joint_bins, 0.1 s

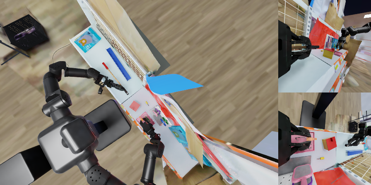R joints -64 -69 85 -109 -29 15 52, 372 -178 64, -7 57 -82, 99 12 -1, 17. L joints -2 68 -41 -98 -40 -28 26, 385 160 83, 56 -82 -13, -26 -2 -97, 16. Camera 418 -52 1194, 6 10 -99, 84 -55 0

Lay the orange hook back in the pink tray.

130 129 129 132 130 124 127 0 128 128 128 128 128 128 128 0
